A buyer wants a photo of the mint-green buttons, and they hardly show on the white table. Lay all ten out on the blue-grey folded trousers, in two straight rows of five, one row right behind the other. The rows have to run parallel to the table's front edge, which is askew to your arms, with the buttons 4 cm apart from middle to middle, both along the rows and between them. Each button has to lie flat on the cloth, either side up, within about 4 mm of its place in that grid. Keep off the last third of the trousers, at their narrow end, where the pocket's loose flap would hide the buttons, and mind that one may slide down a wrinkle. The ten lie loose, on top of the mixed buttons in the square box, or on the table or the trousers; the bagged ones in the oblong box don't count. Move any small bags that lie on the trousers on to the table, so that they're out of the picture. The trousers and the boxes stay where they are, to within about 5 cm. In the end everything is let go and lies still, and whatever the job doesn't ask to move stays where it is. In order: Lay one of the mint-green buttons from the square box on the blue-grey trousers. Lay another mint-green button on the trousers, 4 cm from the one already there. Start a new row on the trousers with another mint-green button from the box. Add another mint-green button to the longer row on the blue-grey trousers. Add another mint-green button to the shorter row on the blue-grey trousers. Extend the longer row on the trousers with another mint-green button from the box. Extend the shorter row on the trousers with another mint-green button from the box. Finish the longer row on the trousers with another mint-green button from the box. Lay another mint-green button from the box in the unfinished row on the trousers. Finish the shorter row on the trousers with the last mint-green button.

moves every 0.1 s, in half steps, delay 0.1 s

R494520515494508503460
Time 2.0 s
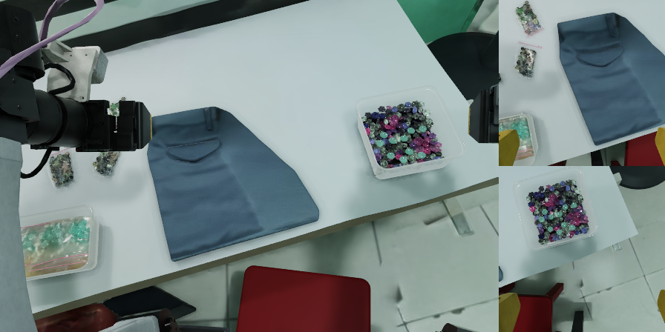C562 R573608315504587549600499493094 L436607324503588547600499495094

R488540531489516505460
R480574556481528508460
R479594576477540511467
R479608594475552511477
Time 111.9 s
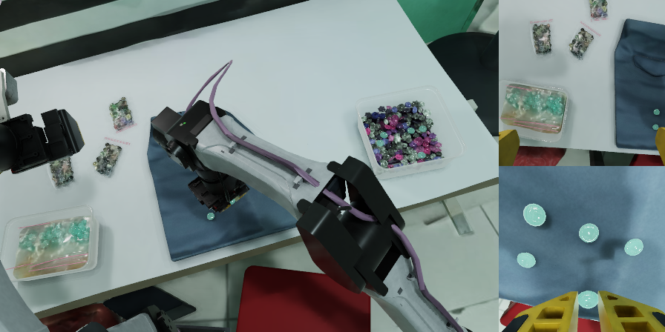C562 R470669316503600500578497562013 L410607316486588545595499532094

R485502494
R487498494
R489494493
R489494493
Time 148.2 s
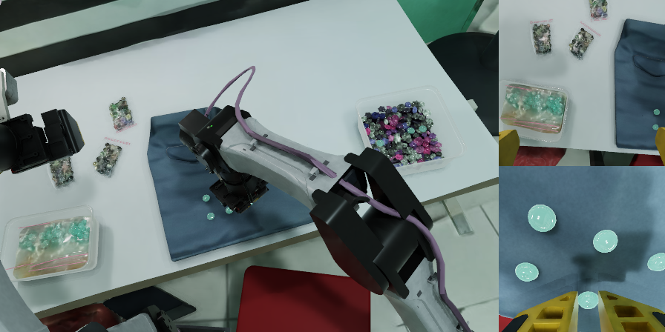C562 R479674318501600501575498566013 L410607316486588545595499532094

R492510497
R492504497
R494500497
R494500497
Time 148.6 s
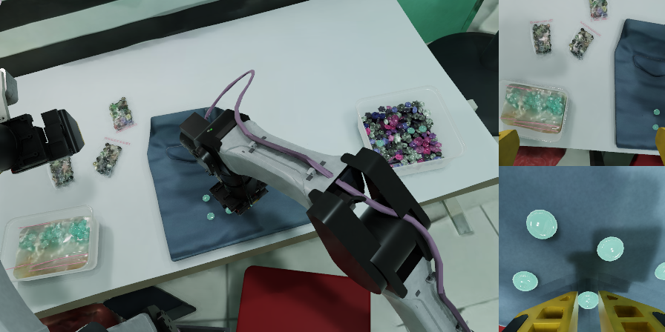C562 R478675318501600501575498566013 L410607316486588545595499532094

R496500498
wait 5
R498500500500500500514
R498500500500500500510
R498498500500500500505
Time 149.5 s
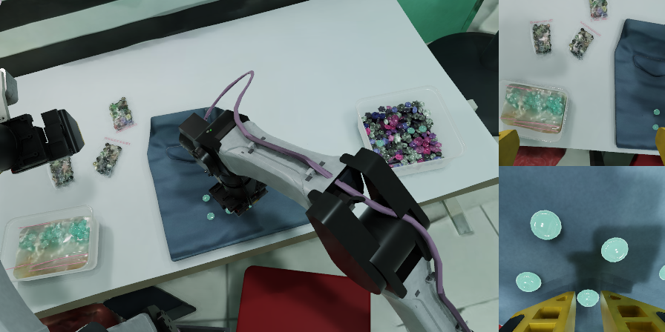C562 R478675317501600501575499566020 L410607316486588545595499532094

hold
hold
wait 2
R500464502
R500430502
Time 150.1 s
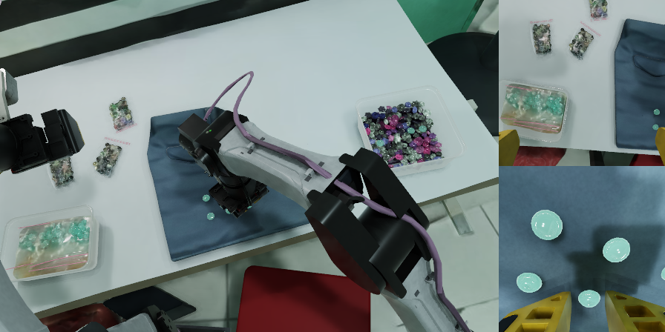C562 R478675317501600501575499566023 L410607316486588545595499532094

R528412515504488502500
R564414523504478504500
R617428535503464506500
R653430553505456509500
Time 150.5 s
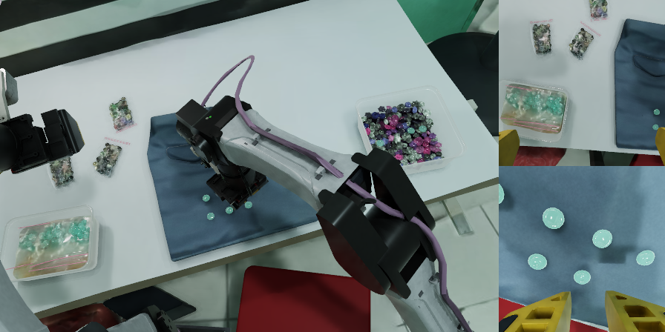C562 R480667320499600501572500569023 L410607316486588545595499532094

R668434565509448513500
R660440566510440515500
R650448561510436515500
R644450558512432515500
